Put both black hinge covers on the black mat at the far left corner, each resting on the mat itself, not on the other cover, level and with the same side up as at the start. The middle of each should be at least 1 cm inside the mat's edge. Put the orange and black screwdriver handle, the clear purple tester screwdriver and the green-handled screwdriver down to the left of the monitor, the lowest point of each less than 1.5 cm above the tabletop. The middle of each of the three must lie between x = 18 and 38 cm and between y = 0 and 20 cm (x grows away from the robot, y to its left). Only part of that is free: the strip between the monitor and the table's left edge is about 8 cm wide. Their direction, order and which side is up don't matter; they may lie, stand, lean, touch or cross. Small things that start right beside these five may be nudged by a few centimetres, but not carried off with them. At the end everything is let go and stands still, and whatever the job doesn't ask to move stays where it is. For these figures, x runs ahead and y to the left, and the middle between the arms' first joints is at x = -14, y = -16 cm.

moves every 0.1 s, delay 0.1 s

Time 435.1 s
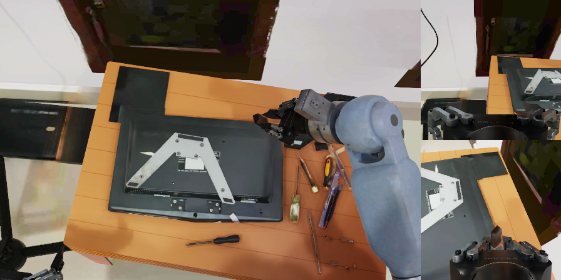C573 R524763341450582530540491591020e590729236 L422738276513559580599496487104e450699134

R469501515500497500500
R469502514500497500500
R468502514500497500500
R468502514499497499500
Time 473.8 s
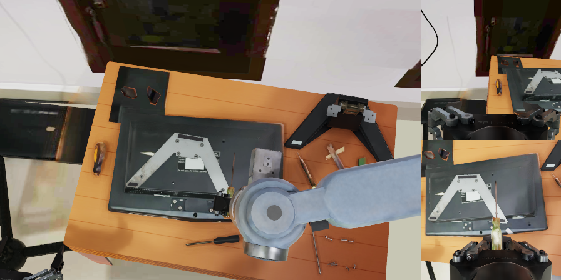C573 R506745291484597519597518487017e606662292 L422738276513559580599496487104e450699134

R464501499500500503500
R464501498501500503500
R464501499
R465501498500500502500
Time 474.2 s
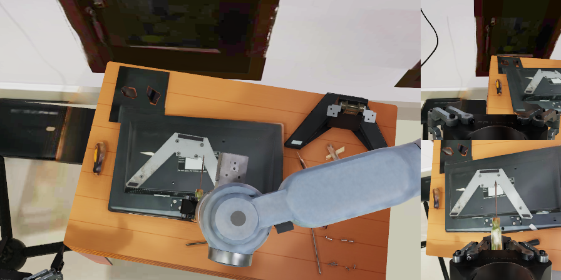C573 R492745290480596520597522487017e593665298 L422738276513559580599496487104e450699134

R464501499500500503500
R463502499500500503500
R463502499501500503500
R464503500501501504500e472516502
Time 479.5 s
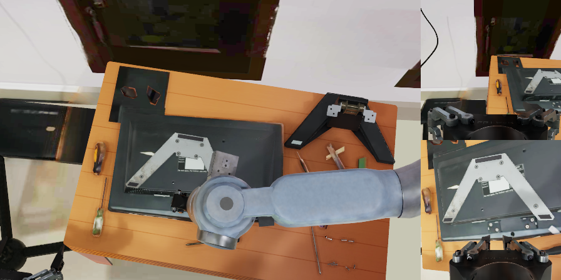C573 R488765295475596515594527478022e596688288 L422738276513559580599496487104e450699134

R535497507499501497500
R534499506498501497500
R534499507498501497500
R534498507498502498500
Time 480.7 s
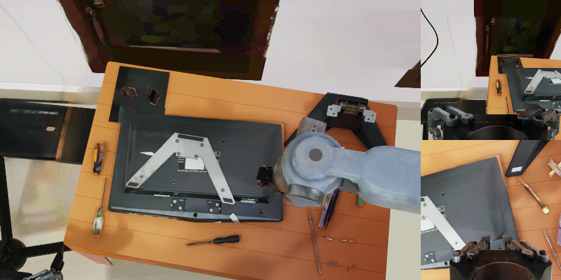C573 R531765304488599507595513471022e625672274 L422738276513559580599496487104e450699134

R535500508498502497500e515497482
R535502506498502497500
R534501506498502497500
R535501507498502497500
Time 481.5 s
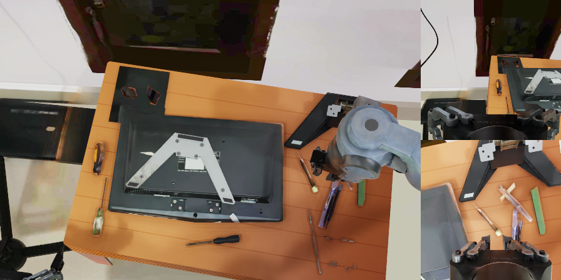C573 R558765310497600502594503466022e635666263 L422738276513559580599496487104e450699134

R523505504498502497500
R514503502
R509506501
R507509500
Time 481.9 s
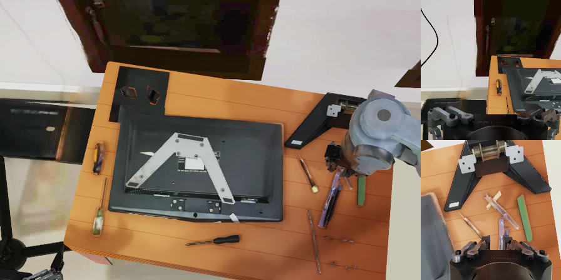C573 R565767312500600500593500464022e636665262 L422738276513559580599496487104e450699134

R508510499
R506508499
R505507500
R505507499
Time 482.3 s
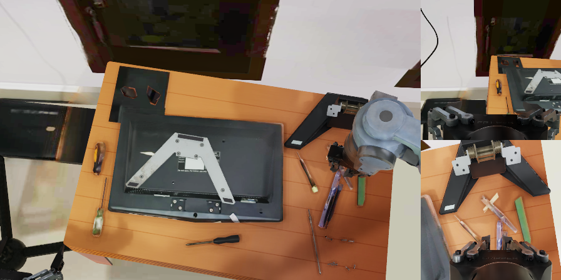C573 R568770313500600500593500464022e637666261 L422738276513559580599496487104e450699134

R505507499
R505506499
R504505499
R503504499
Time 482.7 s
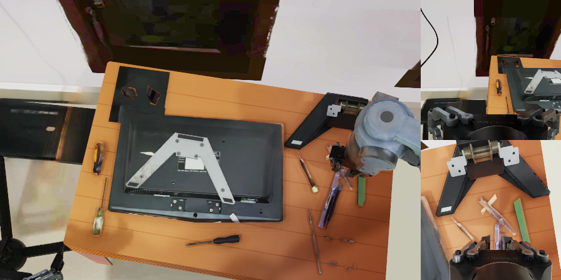C573 R569772313500600500593500464022e637666261 L422738276513559580599496487104e450699134

R502502498
R501501498
R501501498
R501501499
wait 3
R501511500500501500500
R501522500500503500500
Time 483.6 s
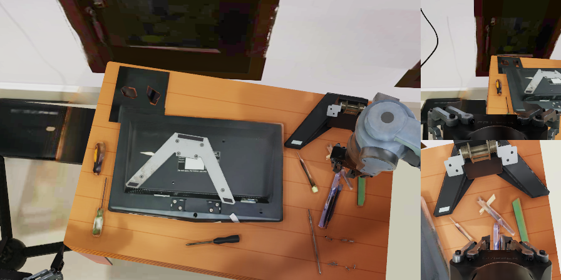C573 R569773313500600500593500464022e637666261 L422738276513559580599496487104e450699134

R501525498
R500521499
R500516500
R499512500
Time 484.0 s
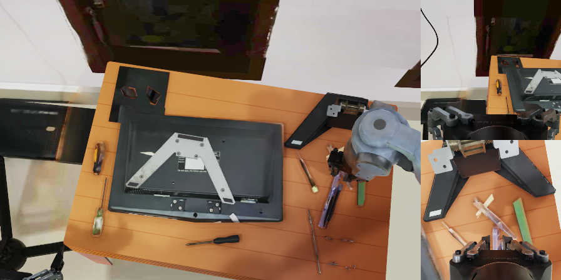C573 R570782313500600500592500462022e635669262 L422738276513559580599496487104e450699134

R499506500500500500494e499508497
R499502500500500500494e500506497
R498500500500500501490
R498500500500500501492
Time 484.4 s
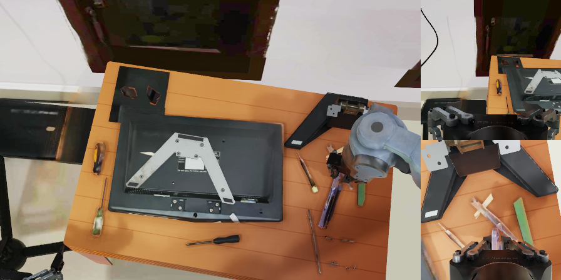C573 R570784313500600500592500462016e635671261 L422738276513559580599496487104e450699134

R499500500500500500495
hold
hold
hold
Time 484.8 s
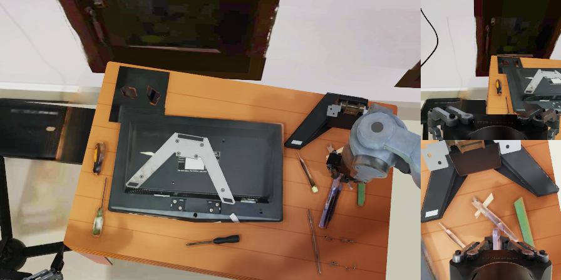C573 R570784313500600500592500462013e635671261 L422738276513559580599496487104e450699134

R499495501500500500504
R499491501
R499478502
R501467501
R500477503
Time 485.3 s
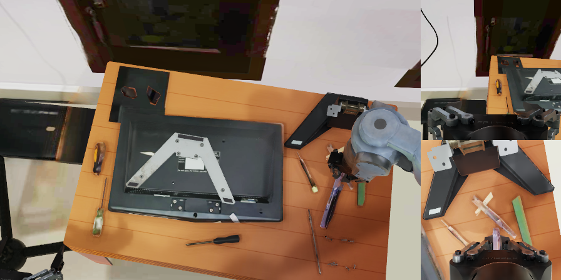C573 R570778312500600499592499462013e636670261 L422738276513559580599496487104e450699134

R499492503
hold
hold
R486494500501499502500
R471490500501498503500
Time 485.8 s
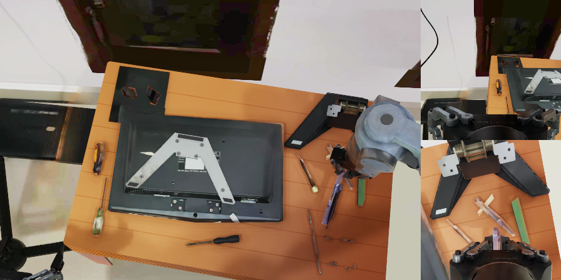C573 R569774313500600500592500462013e636668261 L422738276513559580599496487104e450699134

R467489500501498504500
R468489501501498504500
R467489501502498503500
R464488501502497504500
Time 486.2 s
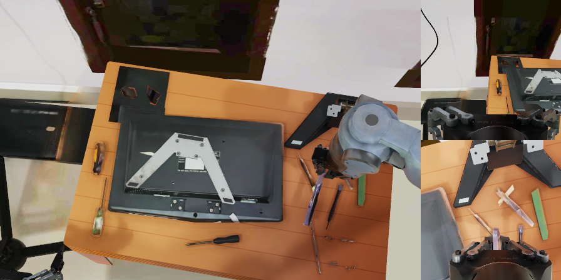C573 R557770312495600501593505464013e634670264 L422738276513559580599496487104e450699134

R465489500501497504500
R465490501501498503500e488514511
R465491501502498504500e487515510
R465493500501498504500
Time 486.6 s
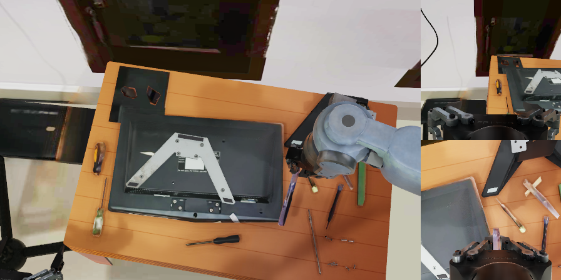C573 R542766312490599502594510467013e629674269 L422738276513559580599496487104e450699134

R465493500501498504500
R464492501501498504500
R465493501502498504500
R464493501502498504500
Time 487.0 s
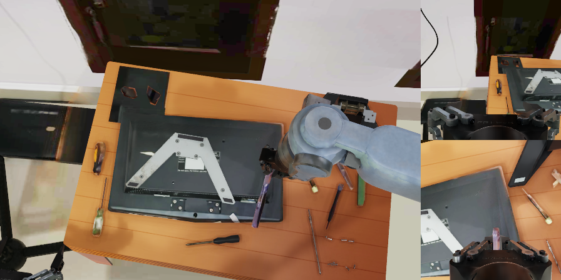C573 R528764311484599503594516470013e623678274 L422738276513559580599496487104e450699134

R466494500501498503500
R465495501501498503500
R465496502501499504500
R466496502502499504500
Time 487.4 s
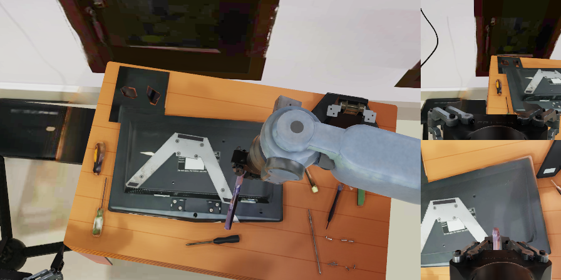C573 R513762310479598503594521473013e615681279 L422738276513559580599496487104e450699134

R466497502502498503500e479514509
R464498501501498503500e476515510
R465499500501499504500
R466499501501499504500
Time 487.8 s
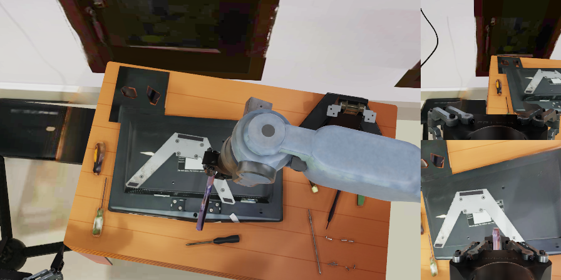C573 R499760309474596505593526476013e606686284 L422738276513559580599496487104e450699134

R465500500501498503500
R465501501501498503500
R466502501501498504500
R466502501501498504500
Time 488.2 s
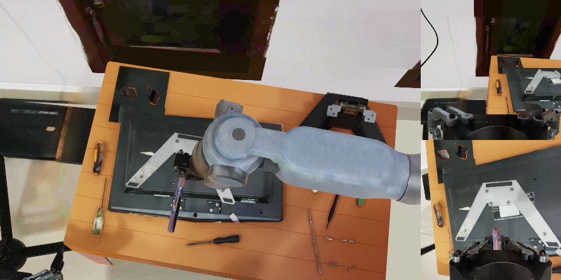C573 R484760309469595505593532479013e596689287 L422738276513559580599496487104e450699134

R467503499501498503500
R466503500501498504500
R465504500501498505500e477514500
R467505500501498504500e477514499
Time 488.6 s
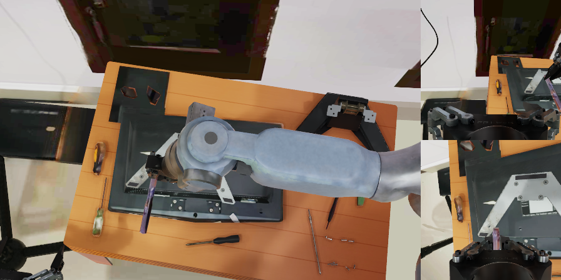C573 R469760308463593505591538483013e586692289 L422738276513559580599496487104e450699134

R465505499501499503500
R465505501501499503500
R466506500500499503500
R469510501501499502500
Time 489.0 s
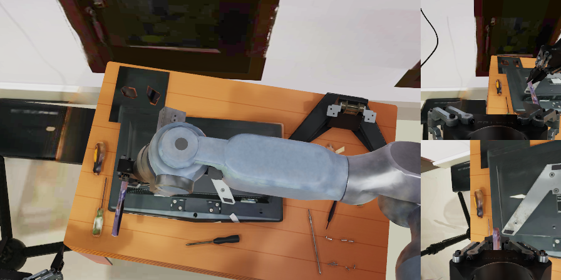C573 R455762307458590506589543486013e576697289 L422738276513559580599496487104e450699134

R467512500501498502500
R469513499500498502500
R475520502500499502500
R482527502
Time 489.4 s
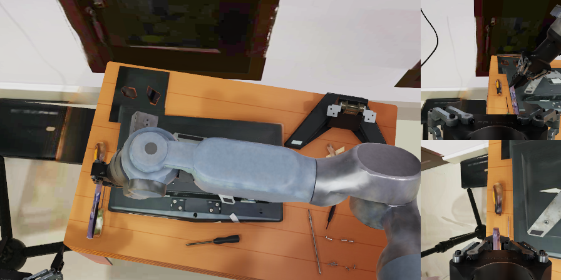C573 R441766307454589505588546489013e566699289 L422738276513559580599496487104e450699134

R492521500
R494517501
R493517502
R495519500
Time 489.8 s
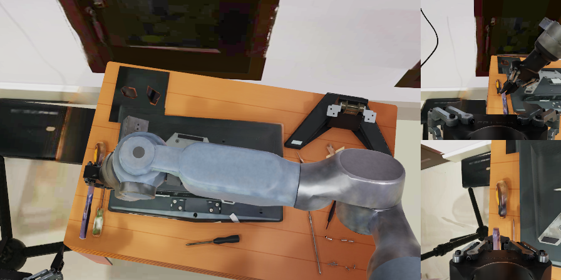C573 R436774307453588505588547489013e561701287 L422738276513559580599496487104e450699134

R497516500
R497512501
R497510500
R498506500
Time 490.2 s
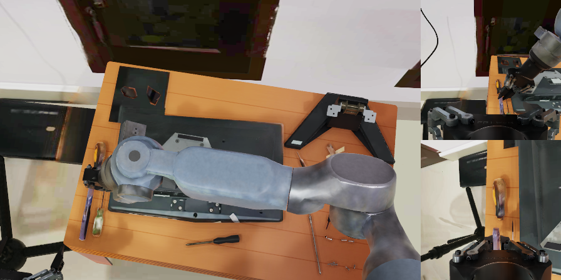C573 R435779307454588505588547488013e558702286 L422738276513559580599496487104e450699134

R499506500
R498506500
R498507499
R498506499
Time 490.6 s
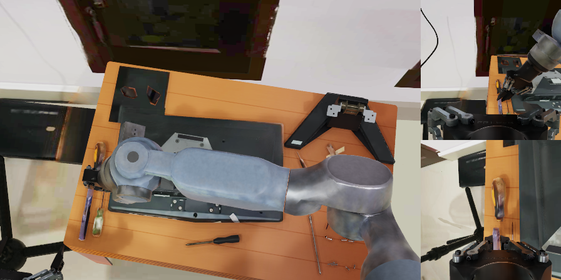C573 R434782308454589505588547488013e557703285 L422738276513559580599496487104e450699134

R498503500501500501514
R497501500501500501509
R498501499500500500506e499496503
R499501500e499495504
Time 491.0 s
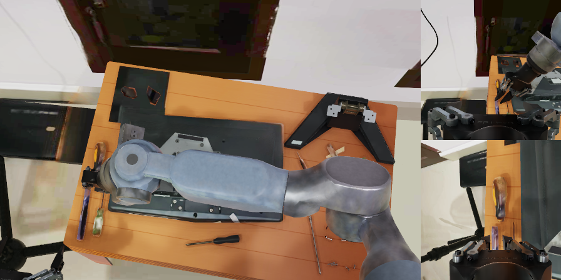C573 R433783307453588505587547488021e557703285 L422738276513559580599496487104e450699134

hold
hold
hold
R503494500
R505489499
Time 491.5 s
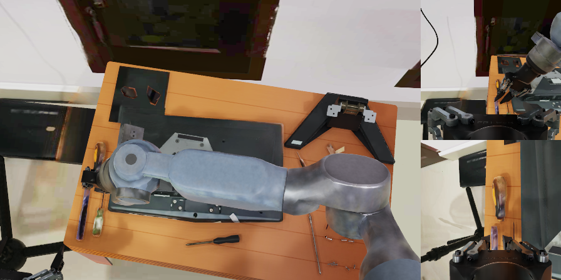C573 R434782307453588505587547488021e558702286 L422738276513559580599496487104e450699134

R514474498
R521462496
R526457492
R528459486
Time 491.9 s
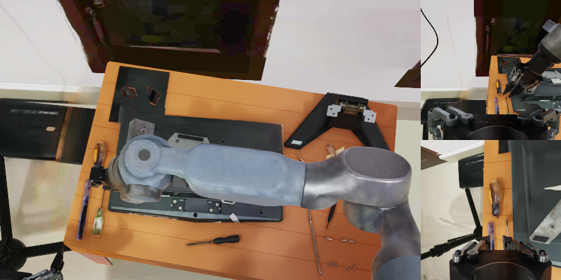C573 R441772306454589506588546488021e565700288 L422738276513559580599496487104e450699134

R530463483
R530463482e533496496
R517478488e519500496
R503492495
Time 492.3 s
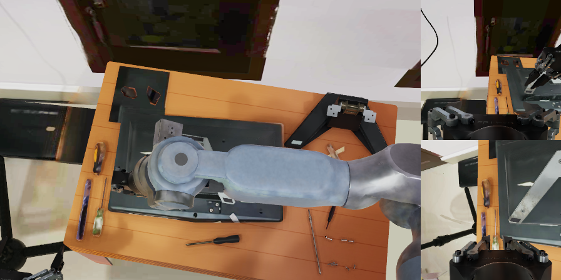C573 R453758301454588506588547488021e578697288 L422738276513559580599496487104e450699134

hold
hold
hold
hold
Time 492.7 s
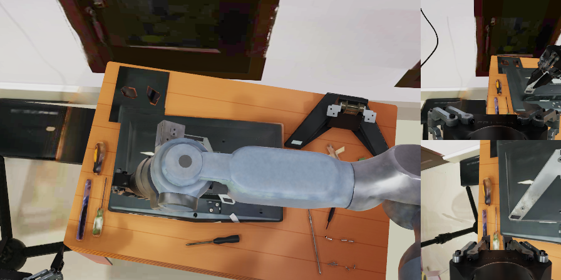C573 R454757300453588505587547489021e579697288 L422738276513559580599496487104e450699134

hold
hold
hold
hold
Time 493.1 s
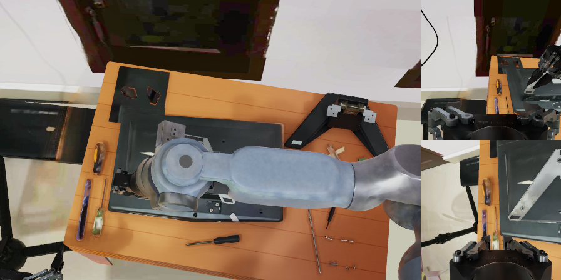C573 R454757300453588506587547488021e579697288 L422738276513559580599496487104e450699134

hold
hold
hold
hold
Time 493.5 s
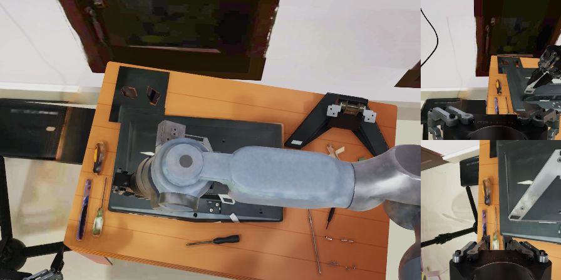C573 R454757300453588506587547489021e579697288 L422738276513559580599496487104e450699134

hold
hold
hold
hold
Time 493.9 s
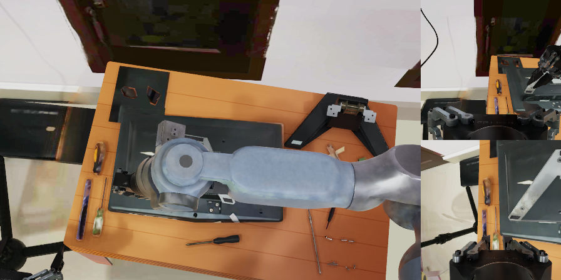C573 R454757300453588506587547489021e579697288 L422738276513559580599496487104e450699134

done
